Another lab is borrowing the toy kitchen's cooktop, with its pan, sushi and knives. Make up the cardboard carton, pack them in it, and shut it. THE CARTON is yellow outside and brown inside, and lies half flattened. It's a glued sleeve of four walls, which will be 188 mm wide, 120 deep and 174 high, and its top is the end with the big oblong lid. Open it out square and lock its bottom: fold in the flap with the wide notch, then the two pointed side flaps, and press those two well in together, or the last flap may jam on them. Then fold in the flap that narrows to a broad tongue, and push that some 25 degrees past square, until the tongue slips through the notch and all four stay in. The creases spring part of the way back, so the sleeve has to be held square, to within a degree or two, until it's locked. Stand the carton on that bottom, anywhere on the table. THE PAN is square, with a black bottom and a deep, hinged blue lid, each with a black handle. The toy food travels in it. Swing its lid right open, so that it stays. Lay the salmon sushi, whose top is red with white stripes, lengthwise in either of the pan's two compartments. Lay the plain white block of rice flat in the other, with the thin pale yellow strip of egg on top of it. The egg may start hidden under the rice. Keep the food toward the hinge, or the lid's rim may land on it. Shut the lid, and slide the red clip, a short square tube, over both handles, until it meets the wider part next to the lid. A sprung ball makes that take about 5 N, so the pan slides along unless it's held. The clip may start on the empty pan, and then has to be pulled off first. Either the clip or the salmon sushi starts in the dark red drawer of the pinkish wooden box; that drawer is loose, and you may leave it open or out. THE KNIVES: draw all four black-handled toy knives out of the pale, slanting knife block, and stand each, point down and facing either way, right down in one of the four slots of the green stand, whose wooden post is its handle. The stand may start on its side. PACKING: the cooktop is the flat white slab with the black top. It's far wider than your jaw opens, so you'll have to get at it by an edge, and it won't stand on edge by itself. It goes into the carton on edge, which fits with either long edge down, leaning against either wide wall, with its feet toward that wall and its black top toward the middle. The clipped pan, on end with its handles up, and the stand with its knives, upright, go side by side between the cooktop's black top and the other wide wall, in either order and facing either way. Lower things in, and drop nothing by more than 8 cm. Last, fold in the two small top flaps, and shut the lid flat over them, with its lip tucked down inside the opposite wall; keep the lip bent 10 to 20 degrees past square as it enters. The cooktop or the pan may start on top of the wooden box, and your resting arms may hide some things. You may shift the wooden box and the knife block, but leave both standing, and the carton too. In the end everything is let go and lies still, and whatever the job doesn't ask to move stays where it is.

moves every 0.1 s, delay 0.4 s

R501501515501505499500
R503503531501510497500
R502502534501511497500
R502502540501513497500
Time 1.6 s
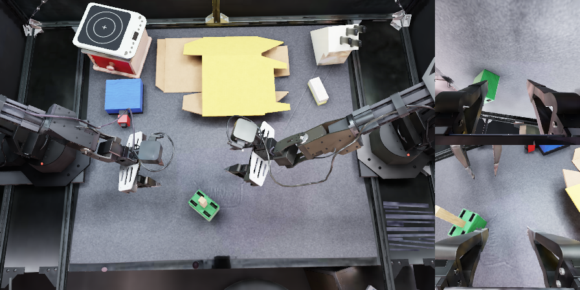C573 R502720306429570507474483405055 L462733300555582484506515599054

R502501540501514497500
R500499541500514497500
R499497544500515497500
R499497545500515497500
R499498543500515498500
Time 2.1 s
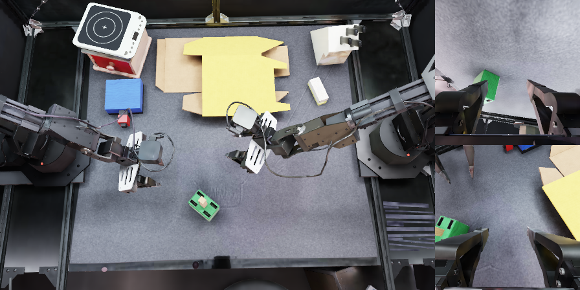C573 R503722318434573517461486409055 L462733300555582484506515599054

R499498543500515498500
R499497544500515498500
R498496543500515498500
R499497544499515498500
R499497544499515498500
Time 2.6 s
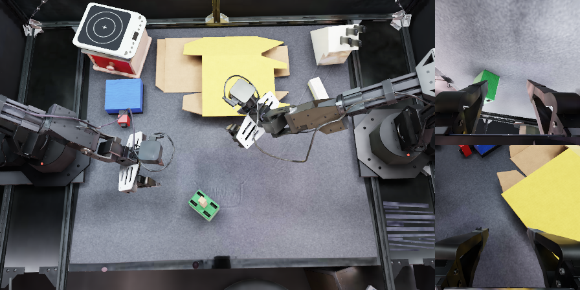C573 R505724336444577531442490419055 L462733300555582484506515599054

R499497544499515498500
R499497543499515498500
R499497544499515499500
R500497546499515499500
R501497547498515499500
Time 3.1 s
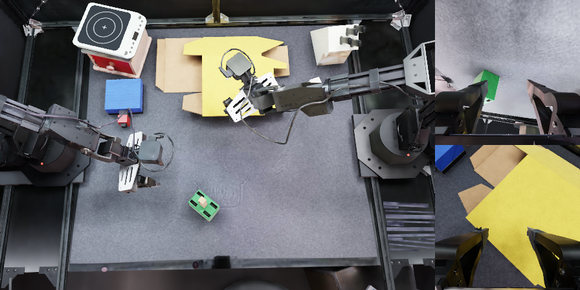C573 R505726354457580541425494434055 L462733300555582484506515599054

R500496546498515499500
R500496547498515500500
R499495532499510501500
R499495532499509501500
R499496536499511501500
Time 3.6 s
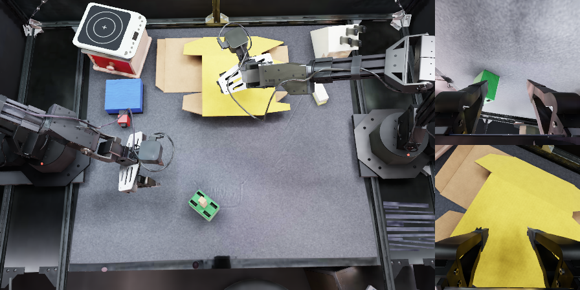C573 R506727373471583547413497452055 L462733300555582484506515599054

R500495545499513501500
R501495534499510501500
R500494534499510502500
R498494537499510502500
R499495545499512502500
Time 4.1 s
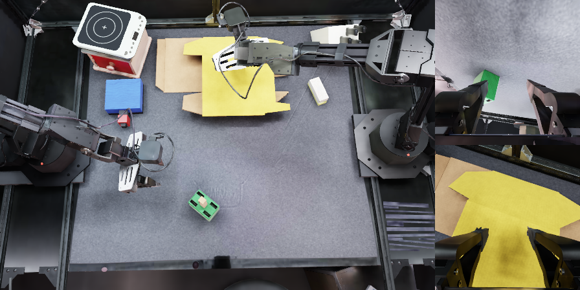C573 R507729387481585548406498467055 L462733300555582484506515599054

R501492536500509502500
R502496535499509502500
R500501536498509502500
R500503539498510502500
R502499531499508502500
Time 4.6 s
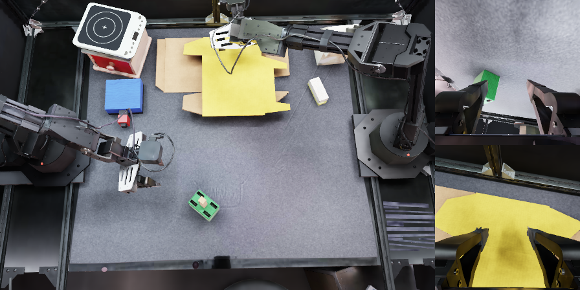C573 R507731402489587548402498482055 L462733299555582484506515599054

R500502521499505501500
R497504515499503500500
R497507512
R498503512500503501500
R499501513500503501500
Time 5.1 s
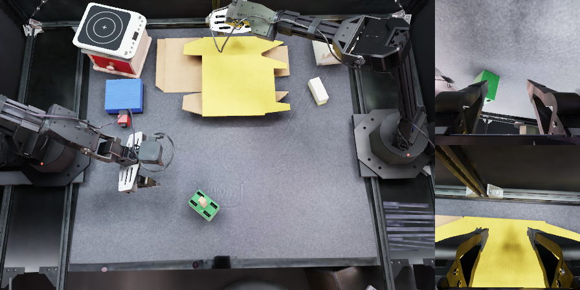C573 R508735414496589545400498493055 L462733299555582484506515599054

R499498512500503501500
R499498511
R499497511
R498496510501501501500
R497496510
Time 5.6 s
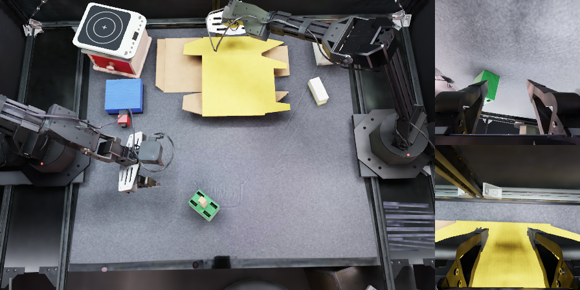C573 R508742416500591542400501496055 L462733299555582484506515599054

R497494509
R496490507
R496488507501501503500
R495488506501501503500
R496488507502501502500
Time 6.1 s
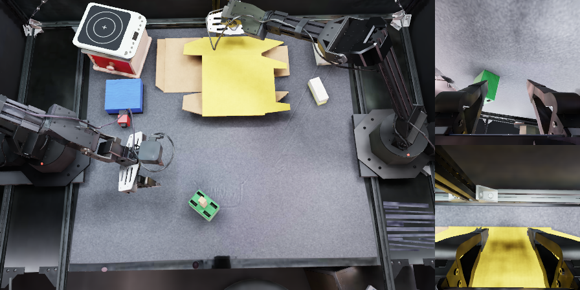C573 R509746417502591541400503498055 L462733299555582484506515599054

R495489506502500502500
R497490505
R497492503
R497492503
R496493502
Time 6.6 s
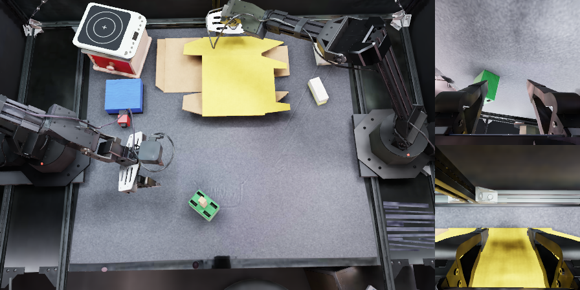C573 R508745418502592540400503499055 L462733299555582484506515599054

R497493502
R497495501
R497495500
R497495500
R500500499508499501500
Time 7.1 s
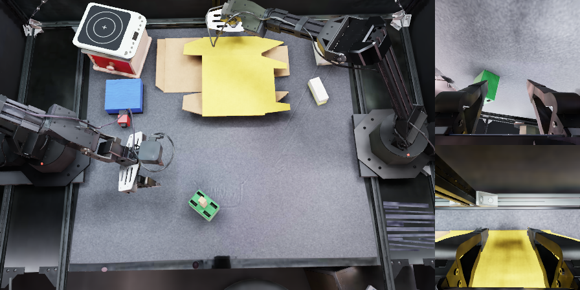C573 R508744419502591541400502499055 L462733299555582484506515599054

R503504498515499501500
R502509496517499500500
R499511495516499500500
R499513496512499499500
R500515496508500499500
R502514490503500498500 L501488500499500496500
R505513484 L500478500498500493500
R505510479498501498500 L501466500500501494494
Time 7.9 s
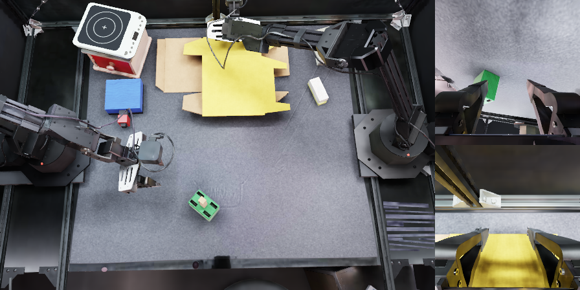C573 R507747419499581559400500498055 L462733299555582484506515599054

R504507475496501499500 L501462500502502497494
R505506475495501499500 L503465501503503498500
R504504472490501499500 L517474503505501502500
R504505470486501498500 L530483507508498508500
R504504473486501499500 L534488508508497510500
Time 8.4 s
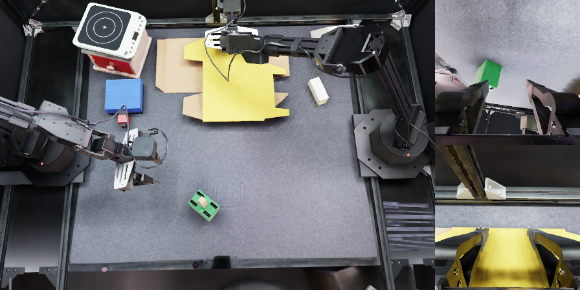C573 R506749416498578563400500497055 L461726300559579484507515599050

R502504473484502499500 L537493510509497511493
R501504471483501500500 L540496511510496512493
R502503475485502500500 L536497509509496510500
R502503476485502500500 L537498504510497509500
R503502475484502499500 L540496500511498509500
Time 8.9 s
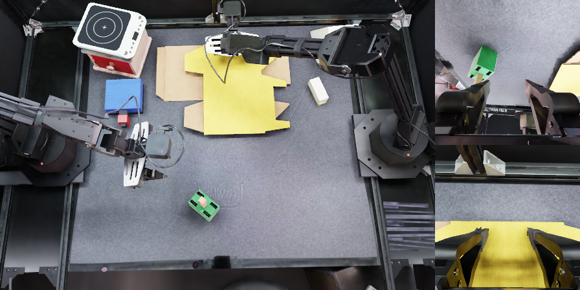C573 R506750407499586551400501497055 L470717301552585491506507600047

R502501476484502500500 L539497498511498509500
R501501476484502500500 L539497491512498507495
R503501477484502500500 L539495486513499506495
R503502478485502500500 L539495482513499505500
R503502479484502500500 L539496480514498504500
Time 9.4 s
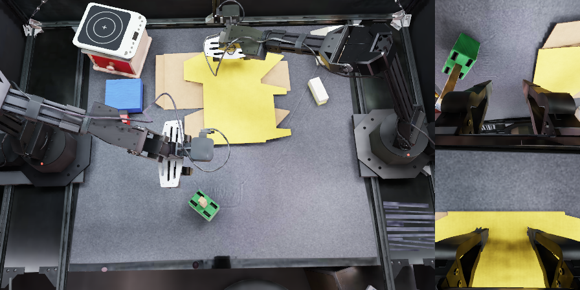C573 R506750397500595532400501496055 L486718305537593506501493600042

R503502480484502499500 L538498480514496503500
R503503481485503499500 L536498480514495502500
R503504480483503499500 L523509486513496504500
R503504480483502499500 L511517493511496505500
R503504481485502499500 L505519498510496505500
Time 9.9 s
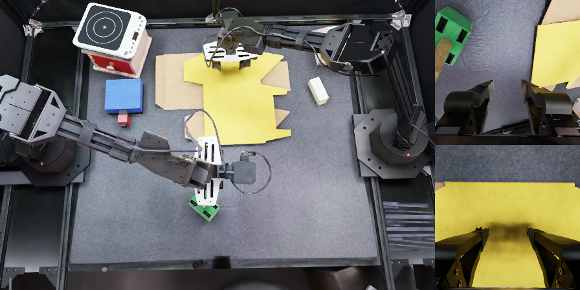C573 R505750387500600510400500496055 L503720300525593525500474596038

R504505482485502499500 L503507499506497502500
R503504480485502499500 L503496499
R503503483486502499500 L503491498
R503504486489502499500 L502490499
R503504488490502498500 L503490498500500497500
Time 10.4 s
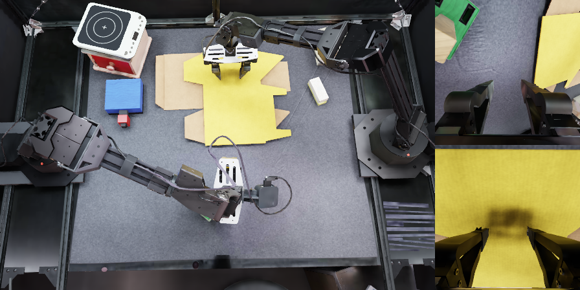C573 R505749378501599489400500496055 L510730296514589542499457590038

R503503490491502498500 L502489498
R503503490491501499500 L502490499
R502503491492501499500 L501491499
R503503491492502499500 L500493498
R503502493493502499500 L501492499
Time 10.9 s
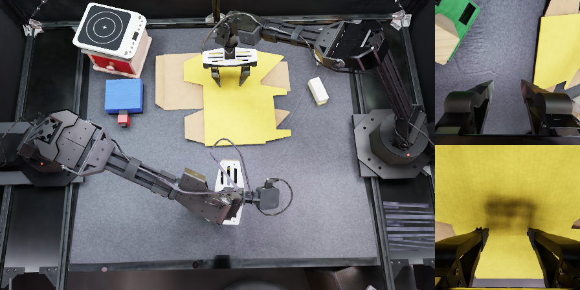C573 R505749371501596474400500496055 L510730296513589544499456590038

R503503496495502499500 L501495500
R504503498497502499500 L501497500
R503502499
R504503499
R504504500
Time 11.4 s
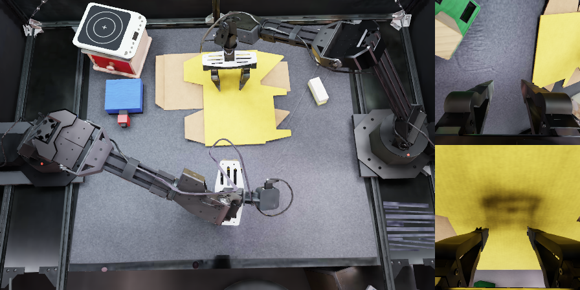C573 R505750368502594466400501496055 L510729296514589544498456590038

R504503500
R504503499
R503502498
R503503498
R501502499
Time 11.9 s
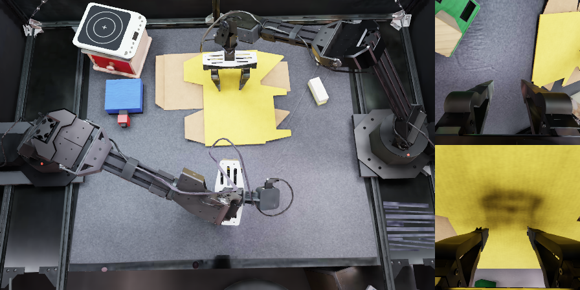C573 R505749368501594465400500497055 L510728296515589544498456590038

hold
hold
hold
hold
hold
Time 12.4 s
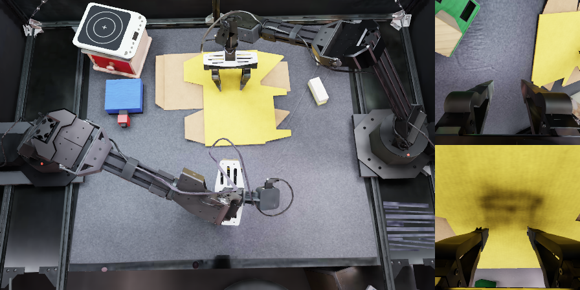C573 R506750368502593464400501498055 L510728296515589544498456590038

R499482502
R500465506
R499455518506500501500
R497450530512500503500
R497463540518500503500
R498474544521499504500
R498483545523499504500
R498487546524499504500
R499489545524499503500
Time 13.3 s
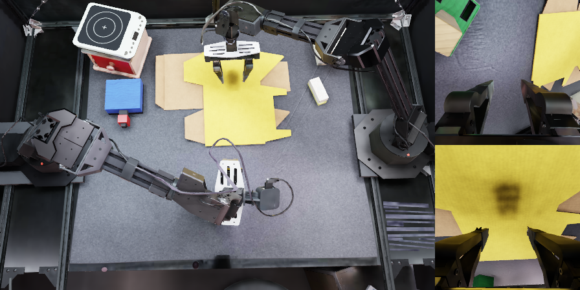C573 R507741373505595469400505497055 L510728296515589544498456590038

R501491545523499503500
R501493543522500503500
R500493538520500503500
R500492531517500502500
R499495522512499502500
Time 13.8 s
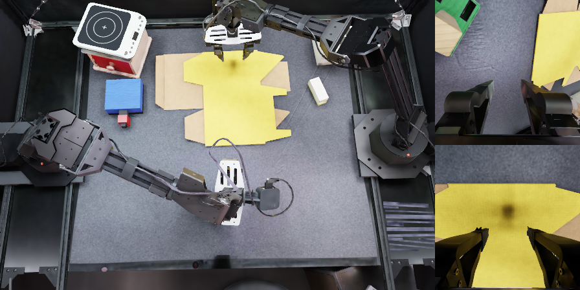C573 R508740391503600499400503496055 L510728296515589544498456590038

R497498514508499503500
R497501510506500503500
R498501508504500502500
R498501507504500502500
R498503505503500501500
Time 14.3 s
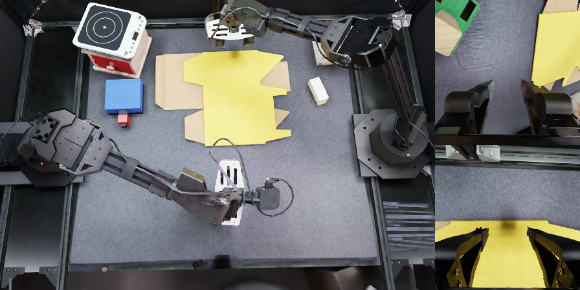C573 R508743404502598521400503496055 L510728296515589544498456590038

R499505506503500501500
R500505506
R499503505
R499501504
R499498504
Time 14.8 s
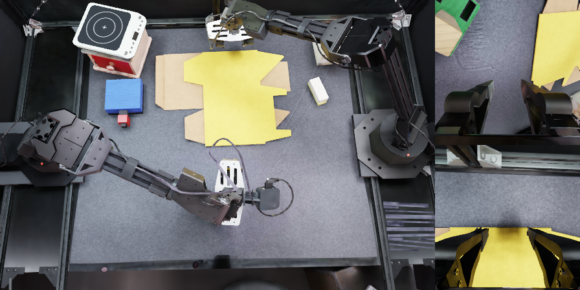C573 R508746406500597525400502495055 L510728296515589544498456590038

R499497504
R498495504
R498496504
R499498503
R499498502
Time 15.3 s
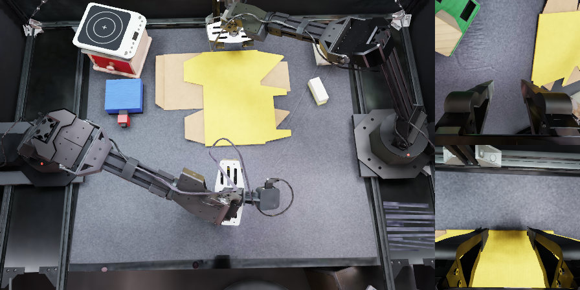C573 R508748406500597525400502495055 L510728296515589544498456590038

R499497502
R500498502
hold
hold
R498498500
R499497501
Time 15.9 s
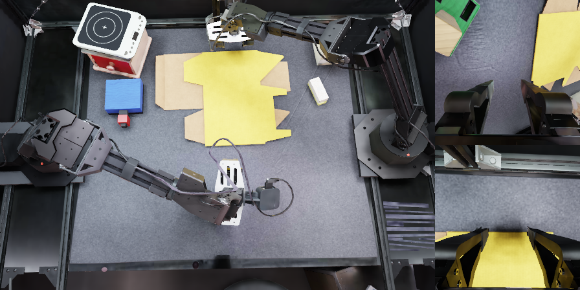C573 R508747407500597526400501495055 L510728296515589544498456590038

hold
R499498500
hold
hold
R498498500
R498498500
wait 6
R504499500 L502505513503499500500
R509500500 L504510525506499500500
R511501499495500500500 L504516538508498501500
R512502500491500500500 L504521544509497501500
R512503500490501499500 L503521539509497502500
R506502502488501500500 L502524538509497502500
R502505499486500499500 L502524538510497502500
R503508499486500499500 L502523536509498502500
R503509500486500499500 L501526531507498503500
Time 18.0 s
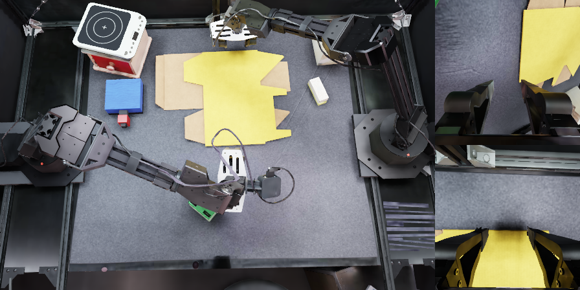C573 R510747406500598521400501495055 L512731307516585551496449586038

R502508499487500499500 L499527525506499504500
R503508499489500499500 L498527518505499504500
R502507500491500499500 L498524515505499503500
R502508499492500500500 L498521514504499503500
R502508499494500500500 L497516510503499503500
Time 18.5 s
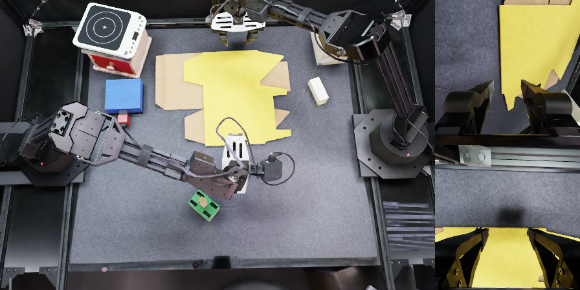C573 R511746406500600503400500496055 L514737321513579560495440580038

R502508499489500499500 L496512507502499502500
R502508500483500499500 L496510505
R503510499486500499500 L496509504
R504511501493500500500 L496509503
R502511499 L496507502
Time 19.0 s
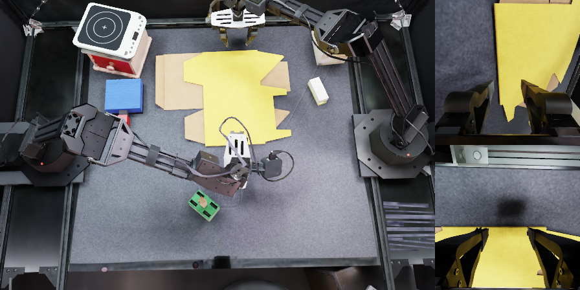C573 R510747406501600492400500496055 L515743325511576564497436577038

R501512498 L497506503
R502514497 L498504503
R503516496497499499500 L499503501
R503515495497499499500 L499502501
R504512496497499498500
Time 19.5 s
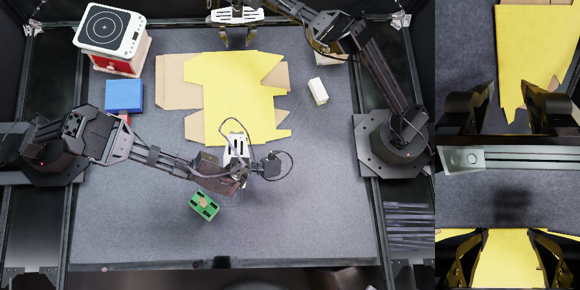C573 R511748406501598481400500497055 L514745325511576565497435576038

R503509496
R503509497
R501506498
R501505498
R501504498
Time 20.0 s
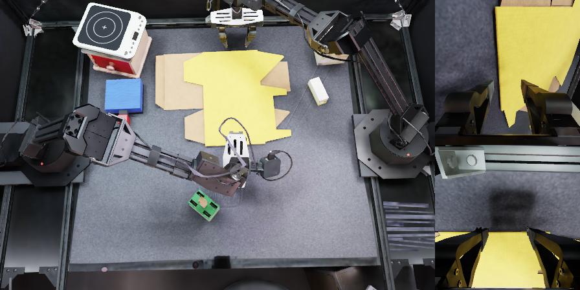C573 R510751406501598480400501496055 L514745326510575565497435576038

R500502499
R500502499
R500502499
hold
hold
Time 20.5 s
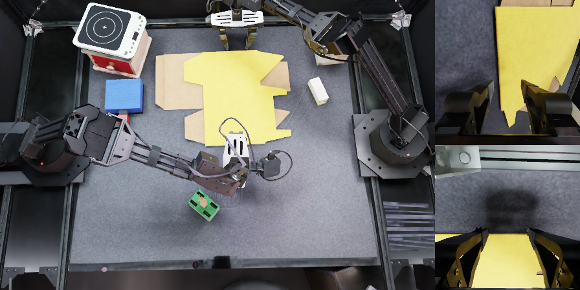C573 R511752406502598479400502496055 L514745326510575565497435576038

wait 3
R500501499 L500503500
R501502498 L500505501
R501502497 L499508501
R501502496 L499509502
R501503495 L499510503
R501503495 L499509504
R501503494 L499506504
R501503494 L499503503
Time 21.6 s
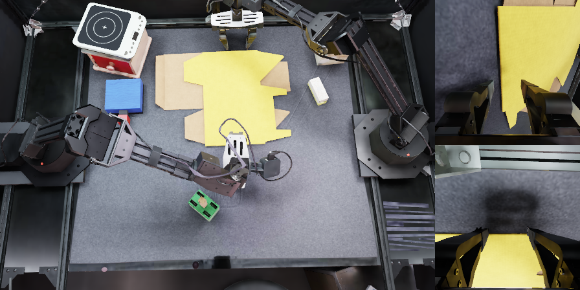C573 R511752406502598479400501496055 L514747326510575565497435576038

R501503495 L498504507
R500503494 L498503510
R501503495 L498502514
R501503494 L498502517
R502503495 L497502519
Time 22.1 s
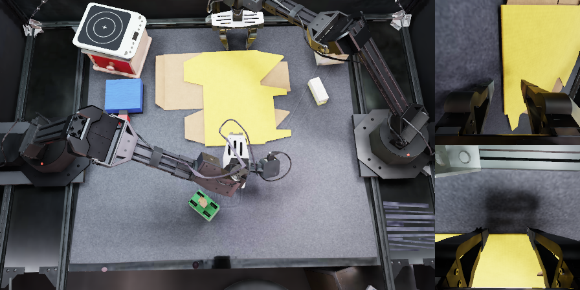C573 R511752406501598479400501496055 L514749326511575565497435576037

R501503495 L497503520
R501503494 L496503517
R502504495 L497502512
R501503494 L497499509498498502500
R501503495 L496496510497498502500
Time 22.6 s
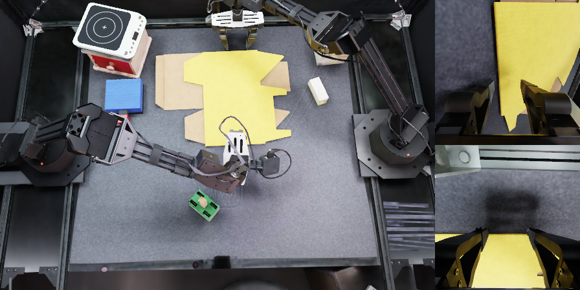C573 R511752406501598479400501496055 L514749329512575565497435576036

R500503494 L496493511495498502500
R502504495 L497490511494498501500
R501503495 L498486511493498500500
R501503494 L499481512493499499500
R502504494 L500479514492499499500
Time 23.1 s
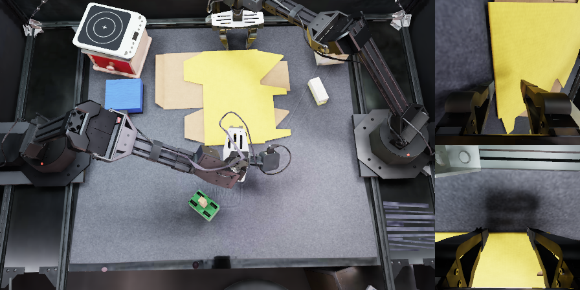C573 R511752406501598479400501496055 L514749331511576564498436577036

R502504494 L500477516492498499500
R501503494 L500477518492498498500
R501503495 L500476521492498498500
R501503494 L501475523491497498500
R501503494 L500477526491497499500
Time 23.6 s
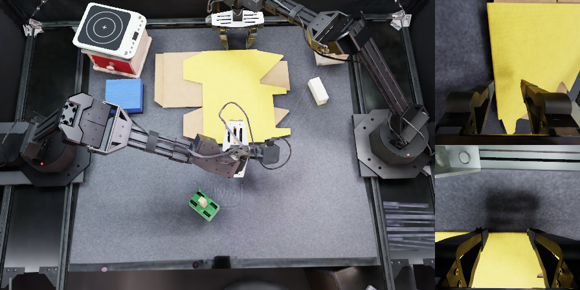C573 R511752406501598479400500496055 L513746331510583555499444583037

R501503493 L501476529495497498500
R502503493 L502473533498496497500
R501503493 L502473536500496497500
R501503493 L501473539501496498500
R501504493 L501474543501496498500
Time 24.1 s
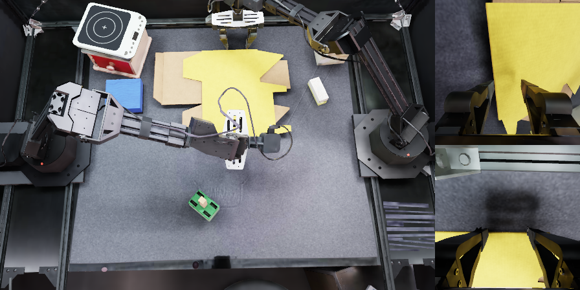C573 R511752406501598480400500497055 L513741332510589544500456590038

R501504492 L500476546501495498500
R500504491 L499478549502494498500
R500505490 L498478553502494498500
R499504489 L498478554502495499500
R499505488 L498479557502494498500
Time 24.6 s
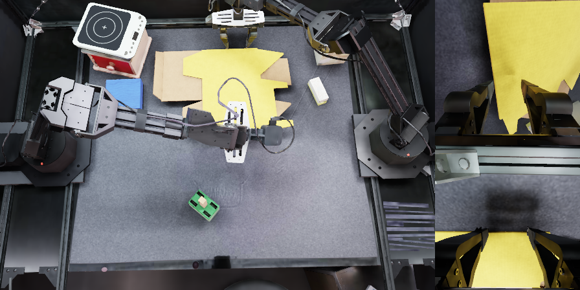C573 R511752407500598480400500497055 L514735334512590542502458591038

R497505487 L497480559503493498500
R497506486498498499500 L497481560503493498500
R496506485498498499500 L496484558503492498500
R496507483497498499500 L495486557503492499500
R495507482497498499500 L496484557503493498500
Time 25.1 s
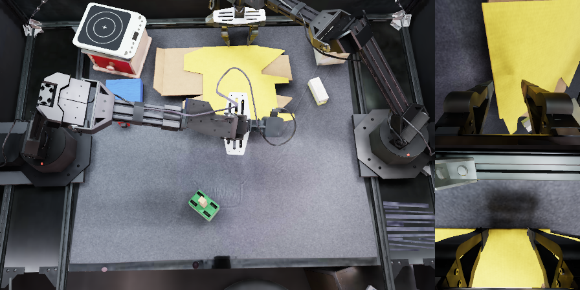C573 R512752408500598481400500497055 L514730338512591540503459591039

R494508481496498498500 L495486556503492499500
R494507482496498498500 L494487557503492499500
R495507481496498498500 L494487560503492499500
R495509480496498498500 L494488558502492499500
R495509481496498498500 L494487558502492498504
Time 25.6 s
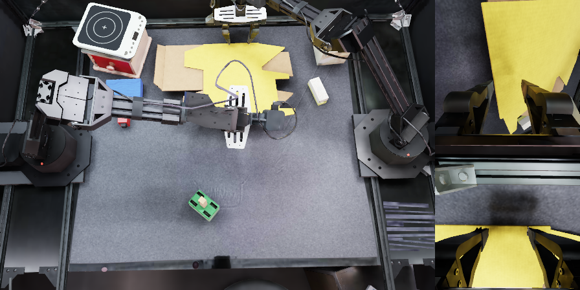C573 R512751410500598483400499498055 L514728341513591540504459591039

R495509481496498498500 L494486561502491498500
R494509481496498499500 L494487559503492498500
R494509480496498498500 L493487557503492498500
R493509480496498498500 L493489556504492499500
R494509481497498498500 L493490555504492499500
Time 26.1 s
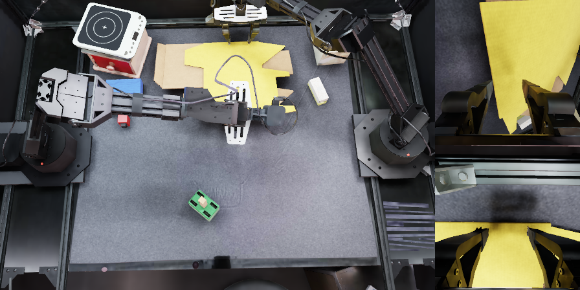C573 R513751410500598482400499498055 L515727343513591539504460592043

R495509480496498498500 L493490555504492499500
R494509481496498499500 L493491555504491499500
R493509480496498498500 L492491555503491499500
R493509480496498498500 L492492555504492499500
R494510479496498498500 L493492554503492499500
R494510480496498498500 L493491555504492499500
R494510480496498498500 L493492554503492499500
R494510480496498498500 L494495540504492498500
